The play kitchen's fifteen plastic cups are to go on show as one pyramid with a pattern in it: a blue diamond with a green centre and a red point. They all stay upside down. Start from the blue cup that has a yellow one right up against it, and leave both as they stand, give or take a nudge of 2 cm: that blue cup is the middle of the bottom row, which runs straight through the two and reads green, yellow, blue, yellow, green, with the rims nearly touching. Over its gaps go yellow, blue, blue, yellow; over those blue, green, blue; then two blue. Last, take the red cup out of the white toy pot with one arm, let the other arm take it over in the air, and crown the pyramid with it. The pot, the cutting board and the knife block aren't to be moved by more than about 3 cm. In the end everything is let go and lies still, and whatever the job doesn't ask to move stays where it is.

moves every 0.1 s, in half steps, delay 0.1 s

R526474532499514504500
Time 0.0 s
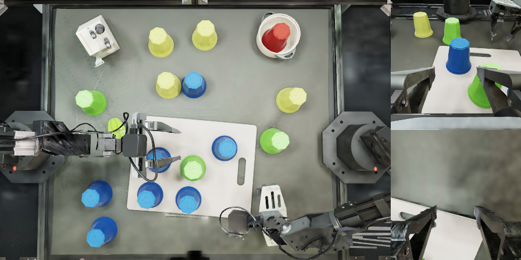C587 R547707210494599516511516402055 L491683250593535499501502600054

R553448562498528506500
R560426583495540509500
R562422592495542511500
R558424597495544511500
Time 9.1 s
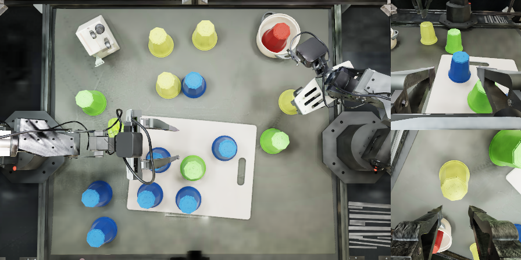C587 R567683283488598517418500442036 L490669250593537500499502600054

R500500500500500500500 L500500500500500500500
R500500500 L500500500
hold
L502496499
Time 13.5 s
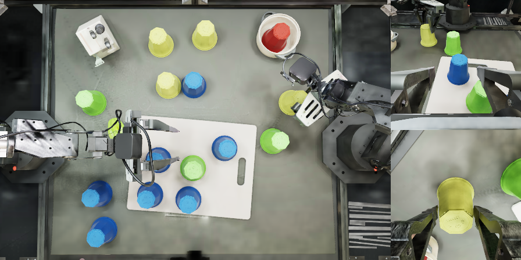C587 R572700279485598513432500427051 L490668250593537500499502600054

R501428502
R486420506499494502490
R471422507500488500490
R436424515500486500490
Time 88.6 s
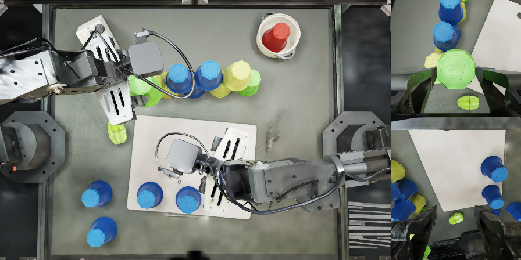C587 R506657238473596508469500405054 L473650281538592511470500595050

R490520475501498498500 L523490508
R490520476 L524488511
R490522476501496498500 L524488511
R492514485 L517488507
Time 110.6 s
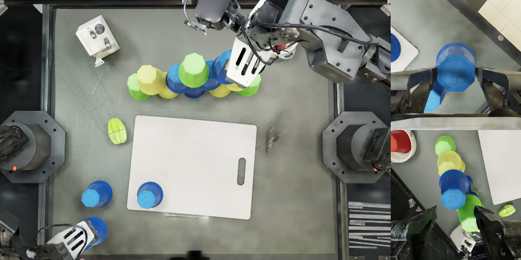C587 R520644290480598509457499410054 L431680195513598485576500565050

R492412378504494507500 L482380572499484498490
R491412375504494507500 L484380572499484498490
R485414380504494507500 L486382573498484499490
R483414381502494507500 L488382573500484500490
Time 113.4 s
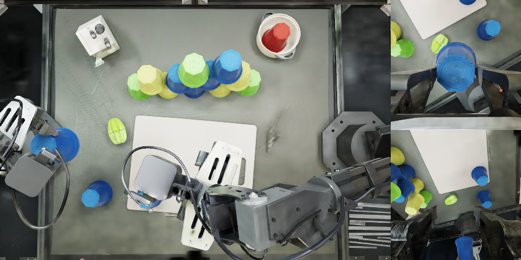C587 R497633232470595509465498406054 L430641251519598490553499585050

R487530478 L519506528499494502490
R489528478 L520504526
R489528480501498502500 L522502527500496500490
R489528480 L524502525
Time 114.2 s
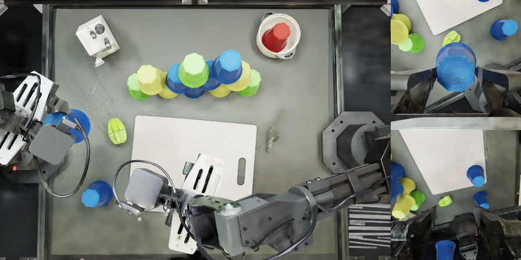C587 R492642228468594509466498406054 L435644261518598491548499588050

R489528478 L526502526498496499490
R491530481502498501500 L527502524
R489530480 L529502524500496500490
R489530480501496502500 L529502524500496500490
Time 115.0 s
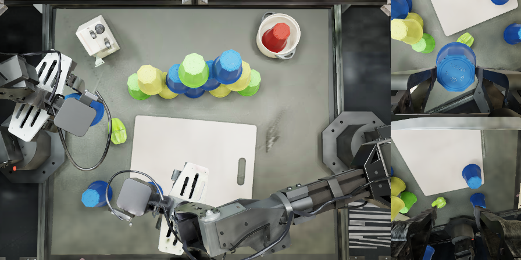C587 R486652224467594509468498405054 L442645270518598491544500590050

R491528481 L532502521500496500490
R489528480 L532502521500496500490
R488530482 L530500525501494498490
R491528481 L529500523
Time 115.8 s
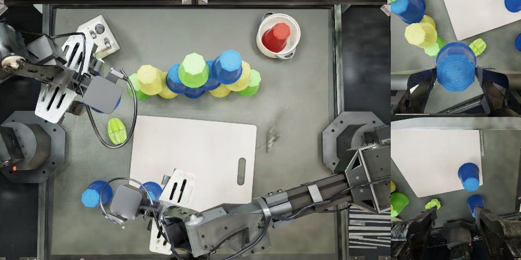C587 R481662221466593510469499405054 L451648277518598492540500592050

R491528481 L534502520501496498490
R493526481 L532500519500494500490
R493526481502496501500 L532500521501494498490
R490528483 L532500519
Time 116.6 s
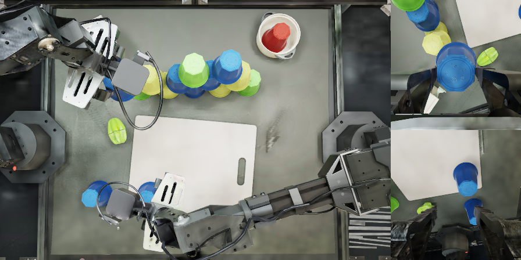C587 R475672218464593510470499405054 L460650284518598493536500593050

R492524483501498502500 L533500515501494498490
R488522484 L536500514501494498490
R488522482 L536500514501494498490
R490522485 L534500513501494498490
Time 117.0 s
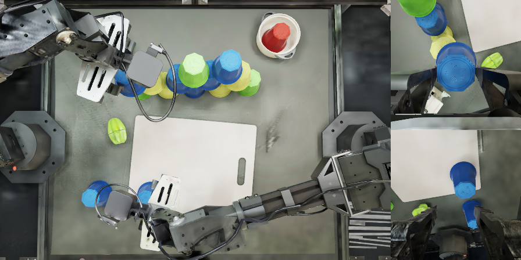C587 R473678217464593510470499405054 L465651287518598493533500594050

R490516483501496504500 L532500511
R490512483501496504500 L530500510
R490508483 L527496507499496496490
R492506485 L525496507
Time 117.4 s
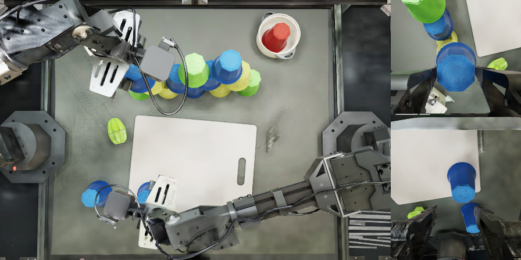C587 R471683216464593510471500404054 L469653289518598494532500595050

R492502485 L523496506
R492500485 L521496506501496498490
R494500486 L521496506
R494498486500498506500 L519496505
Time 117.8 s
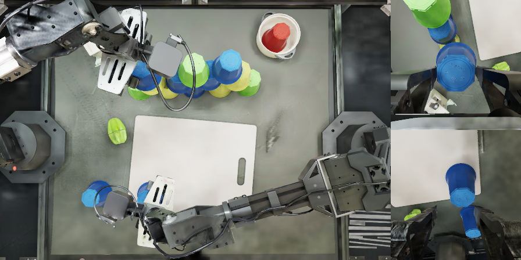C587 R470686216465593510471500404054 L472653290519598494530500595050

R494496486500498506500 L518494503501496498490
R496498484 L518494503
R497502487 L516494502
R497500487 L516494500
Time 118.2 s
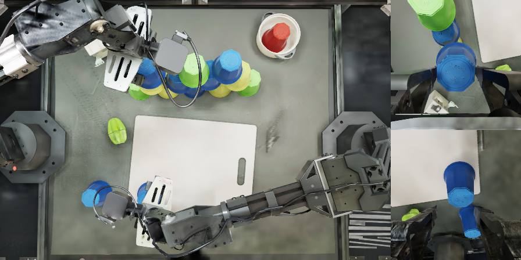C587 R469687215464593510472500404054 L474654292519598494529500596050

R496496484 L514492502
R496492484 L514492502
R494492484 L514494502501496498490
R494492486500498506500 L515494500
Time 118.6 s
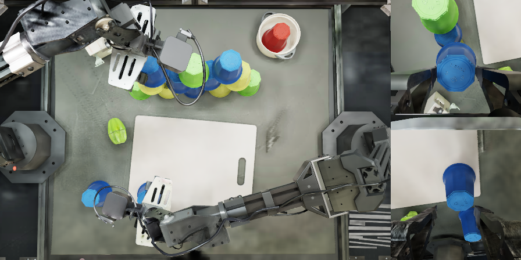C587 R468689215464593511472500404054 L476654292519598494528500596050

R494494486501498504500 L515492500
R494494486 L515492500
R496496484 L515494500
R498490485 L513492499
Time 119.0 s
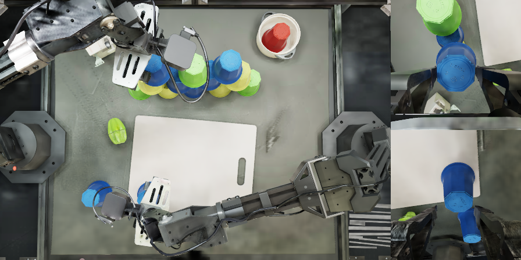C587 R467691215464593511472500404054 L477655293519598494528500596050

R499488487 L509492496
R497484487500498506500 L507492496
R497484487 L507490496
R501486488 L505490495
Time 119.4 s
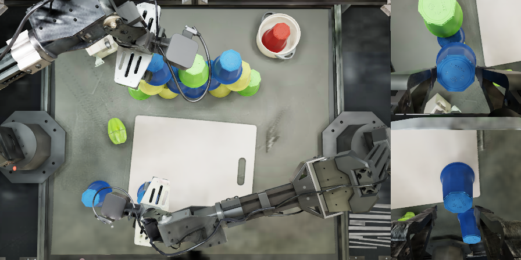C587 R467691214463592511472500404054 L478655293519598494528500596050

R503486490 L505490497
R503486490 L505492495
R503486490 L505492495
R503486490 L505492495
R503486490 L505490495
R503486488 L505492495
R503486490 L505490495
R503486488 L505492495
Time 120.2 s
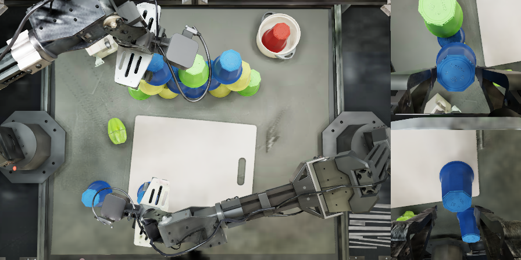C587 R467691214462592511472500404054 L478655293519598494528500596050

R504488493 L505492495
R501486496 L505490495
R500486500 L505490495
R499484502 L505492495
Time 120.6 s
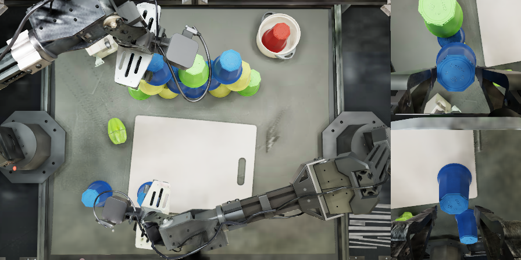C587 R467692213463592511473500404054 L478655293519598494527500596050

R499484502 L505492495
R499484502 L505490495
R499484502 L505492495
R498484499 L505492495
R498482501 L505490495
R499484502 L505490495
R499484502 L507490496
R498482501 L505492495
R498482501 L505492495
R498482501 L505492495
R503494505 L506500493
R506504508 L508508494501498496490
R506504508 L508508494
R502508509 L505510491
R500512506 L505512489
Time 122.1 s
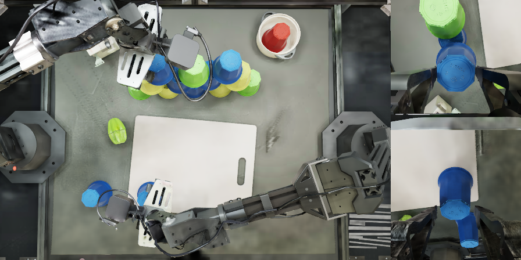C587 R468694213462592511473500404054 L479657294520598495527500596050

R500514506 L505514489501500496490
R498512506 L505512489
R498508506 L505504489
R500508506 L505498489
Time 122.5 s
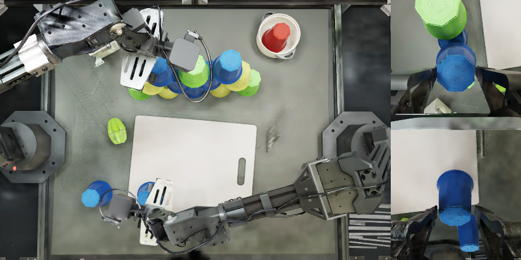C587 R468697213461592510473500404054 L479661294520598496526499597050

R501506504 L503496488
R500504506 L503496488
R500502506501500498482 L503494488501502498514
R500502506501500498482 L503494488501502498506
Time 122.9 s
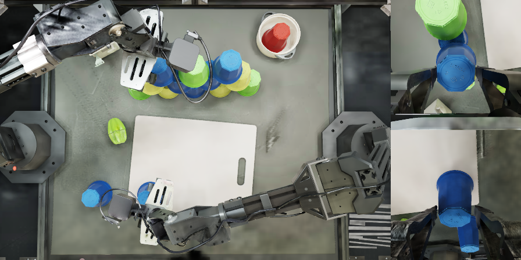C587 R468697213461592510473500404050 L479661294521598496526499597050

R500504506501500498487 L503496488
R501502504500500500487 L503494488
R501502504500500500487 L503494488
R501502504 L503494490
R501490504 L503480490
R501478504 L503468490
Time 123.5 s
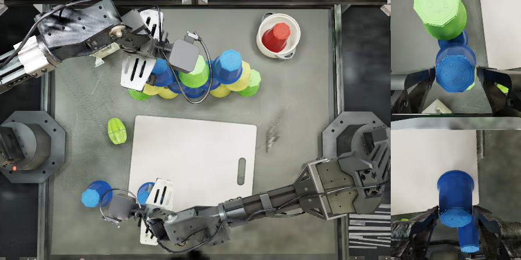C587 R468697213461591510473500404050 L479661294520598496526499596054

R501448504 L505438491
R497416503 L507412491
R506400508 L500404479501498496500
R519398514499502504490 L491412466499498496500
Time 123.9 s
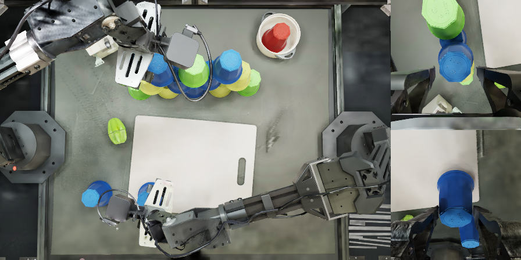C587 R470689214463592511473501404050 L478650293520598496526499597054

R551404533499504504490 L470414436500498494500
R577406550 L452408410501498490500
R590414564499504502490 L442406395501498490500
R591418577498506501490 L437414391500498494500
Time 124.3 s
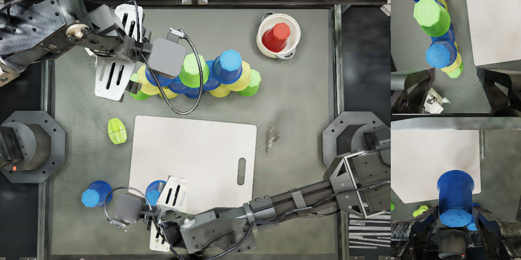C587 R481673219462592511472500404050 L472637281524597496523498597054

R588424586499506502490 L436420393499498496500
R585428590500506500490 L435420397500498494500
R559450566 L449452422
R534472543 L467482447
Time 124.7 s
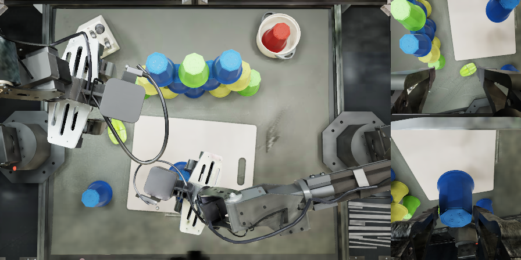C587 R495659232461591512469499405050 L462624264527596496522498598054

R520486526 L477502465
R515490521 L481508470499498498500
R515486523 L482508468
R514486525 L482506466
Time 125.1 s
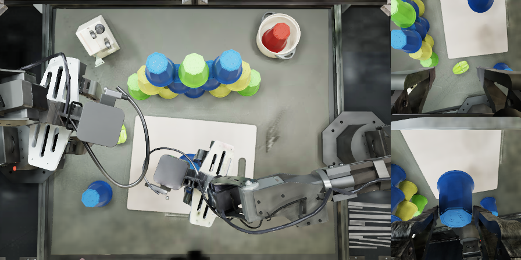C587 R498656235461591512469499405050 L458625259528596496520498598054

R512486526501502498490 L484512469
R512488526 L485516471
R512490526 L485518471501500498500
R512486526500504500490 L485518471
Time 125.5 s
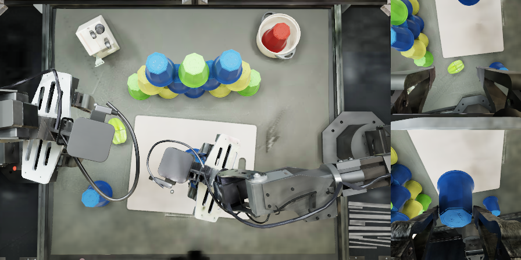C587 R500653238462592512469499405050 L455628255529596496520498598054

R512486526 L486520469
R512486526 L487520472499498498500
R507496519 L493514481
R507494519 L493514481
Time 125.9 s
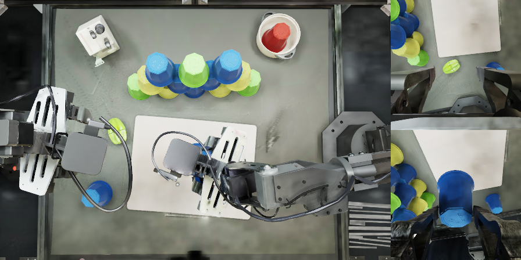C587 R502650241461591513467499406050 L453631251530595495519498598054

R509492521 L491518481
R510488525 L488522476
R509486529 L488524474
R507486529 L488524476501500498500
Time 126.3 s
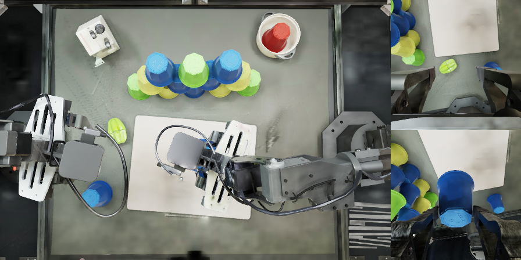C587 R504648244462592513467500405050 L451634248531595495519499598054

R508484525 L488524474
R503488519 L494516484
R501488519500502500490 L495518482500500500500
R502486523 L492522483
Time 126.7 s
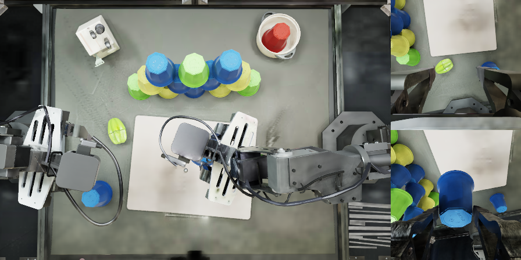C587 R505646247462592513467500406050 L449638245532595496519498598054

R503484528 L489526478501498498500
R505482528498504501490 L490526476
R505482528 L490528476
R505482528 L490528476
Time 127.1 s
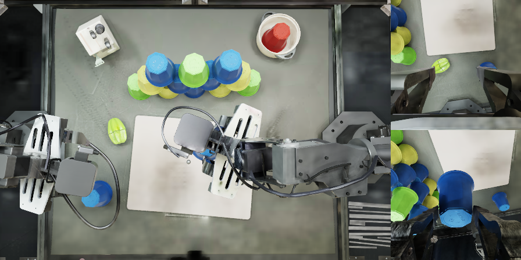C587 R507643250462592513466499406050 L447642242533594496518498598054

R501488519 L494518484
R501490519 L495518486500500500500
R500488523 L494522484499498498500
R502484530 L491528481
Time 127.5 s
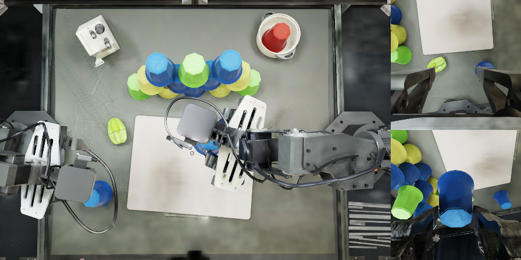C587 R508641253462592513466499406050 L446645239533594496517499599054

R502486532 L491528479
R502486530 L491530479
R503486528500502500490 L491530479
R500490521 L496520484
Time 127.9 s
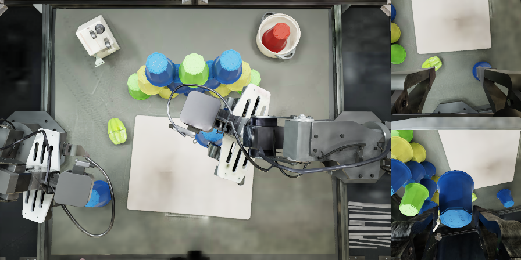C587 R509638257462592513465499406050 L444650236534594495517499599054

R500492521 L494520486501498498500
R499492525 L494522486
R500490531 L493528481
R501488534 L491530481
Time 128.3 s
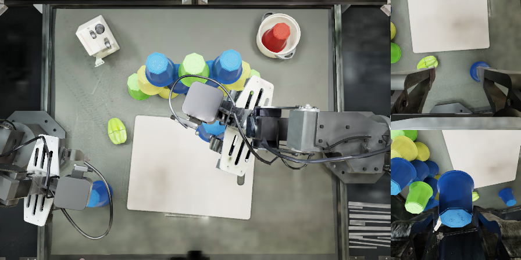C587 R510637260462592513465500406050 L442654234535593495516499599054

R500488531500504500490 L491530479
R500488531 L491528479501500498500
R498494522 L495520486
R497496524 L495520486
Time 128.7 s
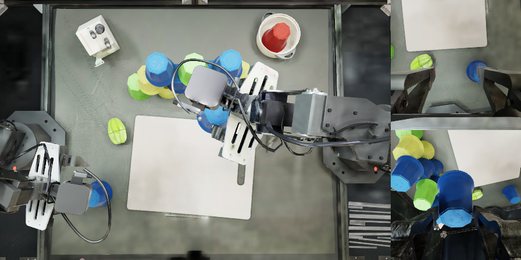C587 R510634264462591514464500407050 L441658231536593495516500599054

R497498526 L494526486
R496496530 L492530483
R497498532 L491530481502500499500
R495498532 L493530481
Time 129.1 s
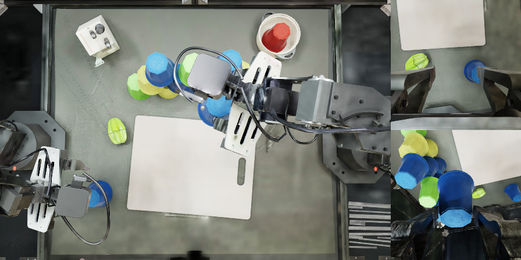C587 R511632268462591514464500407050 L439662229536593495514500599054

R495500534 L493530481
R493506525 L495520488
R493510525 L495520488500500500500
R491510526 L494526486
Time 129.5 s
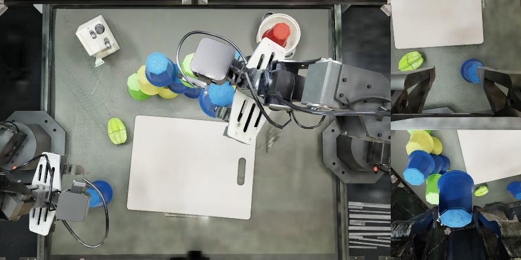C587 R512630272461591515464500407050 L438666227537593495514500599054

R491510533499502498490 L493530481501498498500
R490510535 L491530481
R492510535 L490530483
R490510535 L492530483
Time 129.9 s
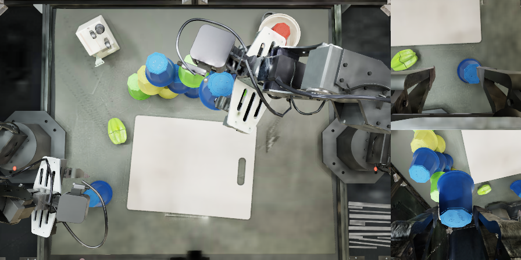C587 R511630276461591515463499407050 L436671224538592494513501599054

R491512526 L495522488
R491514525499502496490 L495524488502500499500
R490516528 L495528486
R491514533 L492532483
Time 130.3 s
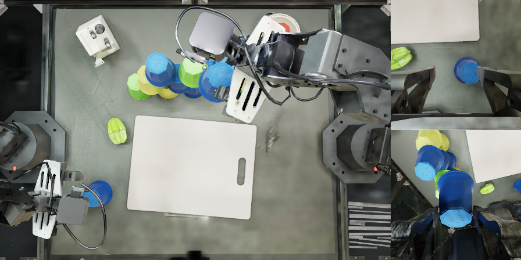C587 R511630280462591515463500407050 L435675222539592494512501599054

R490516535499502498490 L492532485
R489516532 L494530486
R490514530 L493528488502500499500
R490514528 L495526488
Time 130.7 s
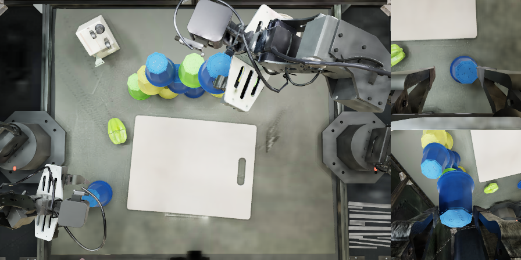C587 R511630284462591516462500407050 L434679219539592494512501599054

R489514526 L495522488
R490516522499502498490 L496522491
R490518520 L494520490
R490516522 L496518491
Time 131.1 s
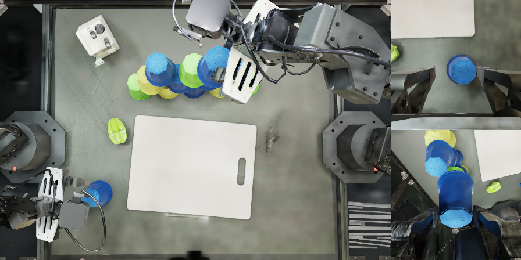C587 R510631287462591516462500408050 L433683218540592494512501599054

R490516522 L496518493504500499500
R490518520 L496516493
R491516518 L496516493
R491514516 L498514493
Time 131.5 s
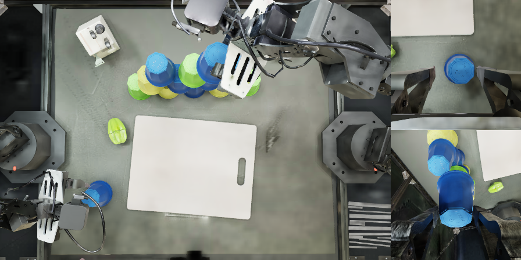C587 R510631289462591516462500408050 L432685216540591495511501599054

R491514516 L497514495
R491514518 L497514495
R491514516 L498514493
R491516518 L497514495
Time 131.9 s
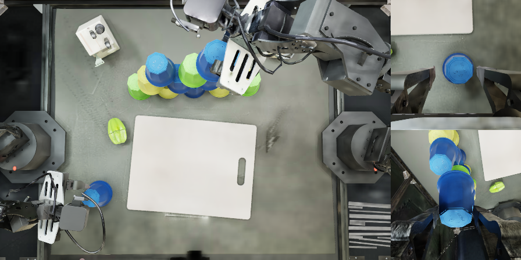C587 R510632290463591516462500408050 L432686216540591495511501599054

R489516516 L495514495
R489516516 L495514495502500501500
R491514516498502499490 L495514495
R491516518 L497514495
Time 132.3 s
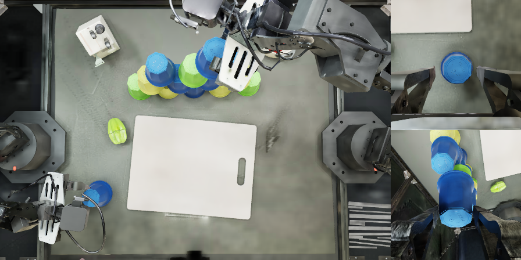C587 R509632291463591516461500408050 L431688215540591494511501599054

R491514516 L497512495
R492514514 L499510498
R493512511 L499506498
R493512509 L499504498
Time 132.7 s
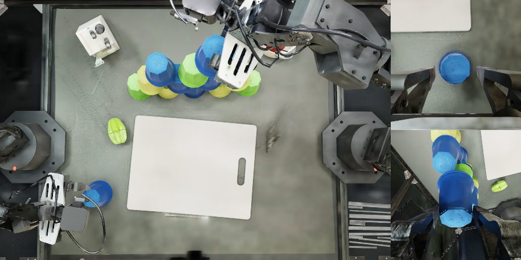C587 R509633292463591516461500408050 L431689214540591494511502599054

R493512509 L498504499
R493512509 L501504498
R493512509 L500504500
R493512509 L500504500
R496508507 L500504500
R496504505 L500504500
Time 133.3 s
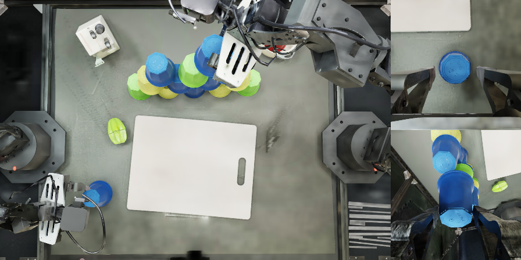C587 R509634293463592516461500408050 L431689214540591494511502599054

R498502501 L498506499
L500504500
hold
hold
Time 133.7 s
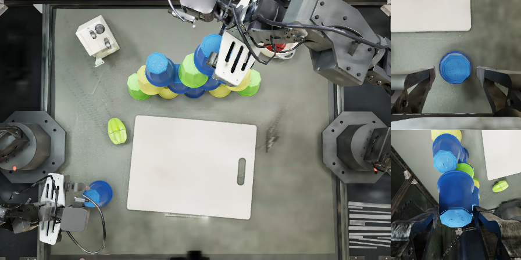C587 R509634293463592516461500408050 L431689214540591495511501599054

R500506500 L498514499
R502510499 L498526499
R504516499 L498532499
R507516496 L500534500
R510514494 L500534500
